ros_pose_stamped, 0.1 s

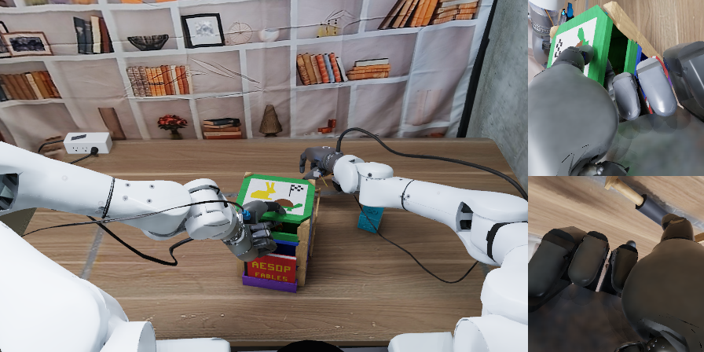R 733 -87 94, 14 23 -96, -97 22 -9, 44, tips -64 -137 233, -62 -192 232, -28 -136 138, -7 -141 132, 7 -152 120. L 467 -7 241, 42 -90 -13, -14 7 -99, 7, tips -58 159 216, -60 176 217, -32 148 126, -15 158 120, 5 162 111. Camera -182 47 963, 73 -2 -68, -4 -100 -1
right_pose: {position: {x: 0.7332, y: -0.0867, z: 0.0944}, orientation: {x: -0.624, y: 0.770, z: 0.047, w: 0.127}}
right_gripper: {position: 0.0442}
right_thumb: {thumb_x: -0.0640, thumb_y: -0.1369, thumb_z: 0.2326}
right_index: {index_x: -0.0620, index_y: -0.1918, index_z: 0.2320}
right_middle: {middle_x: -0.0281, middle_y: -0.1362, middle_z: 0.1377}
right_ring: {ring_x: -0.0068, ring_y: -0.1408, ring_z: 0.1325}
right_little: {little_x: 0.0068, little_y: -0.1522, little_z: 0.1204}
left_pose: {position: {x: 0.4669, y: -0.0069, z: 0.2408}, orientation: {x: -0.199, y: 0.725, z: -0.650, w: 0.110}}
left_gripper: {position: 0.0072}
left_thumb: {thumb_x: -0.0582, thumb_y: 0.1586, thumb_z: 0.2160}
left_index: {index_x: -0.0595, index_y: 0.1755, index_z: 0.2169}
left_middle: {middle_x: -0.0316, middle_y: 0.1480, middle_z: 0.1256}
left_ring: {ring_x: -0.0154, ring_y: 0.1576, ring_z: 0.1204}
left_little: {little_x: 0.0046, little_y: 0.1619, little_z: 0.1112}

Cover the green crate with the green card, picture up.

right_gripper: {position: 0.0458}
right_thumb: {thumb_x: -0.0640, thumb_y: -0.1370, thumb_z: 0.2326}
right_index: {index_x: -0.0618, index_y: -0.1913, index_z: 0.2320}
right_middle: {middle_x: -0.0282, middle_y: -0.1362, middle_z: 0.1376}
left_pose: {position: {x: 0.4669, y: -0.0064, z: 0.2407}, orientation: {x: -0.198, y: 0.725, z: -0.650, w: 0.110}}
left_gripper: {position: 0.0000}
left_thumb: {thumb_x: -0.0582, thumb_y: 0.1583, thumb_z: 0.2162}
left_index: {index_x: -0.0591, index_y: 0.1747, index_z: 0.2166}
left_middle: {middle_x: -0.0316, middle_y: 0.1480, middle_z: 0.1255}
left_ring: {ring_x: -0.0155, ring_y: 0.1577, ring_z: 0.1202}
